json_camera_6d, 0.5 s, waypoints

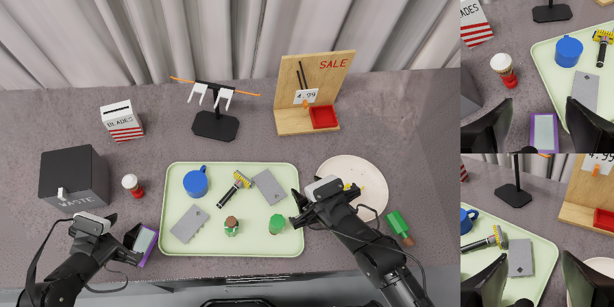R 171 76 714, -36 -45 82, 89 -44 15, 53. L -233 161 709, 26 -34 90, 93 35 -14, 54. Camera 848, -2 -46 -89
{"right": {"position": [0.171, 0.076, 0.714], "rotation": [-0.290, -0.779, -0.556, 0.888, -0.436, 0.147], "gripper": 0.053}, "left": {"position": [-0.233, 0.161, 0.709], "rotation": [0.267, -0.874, -0.405, 0.928, 0.347, -0.138], "gripper": 0.054}}

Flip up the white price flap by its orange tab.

{"right": {"position": [0.176, 0.020, 0.731], "rotation": [-0.177, -0.656, -0.734, 0.928, -0.359, 0.097], "gripper": 0.032}, "left": {"position": [-0.276, 0.148, 0.721], "rotation": [0.131, -0.843, -0.522, 0.982, 0.182, -0.049], "gripper": 0.000}}
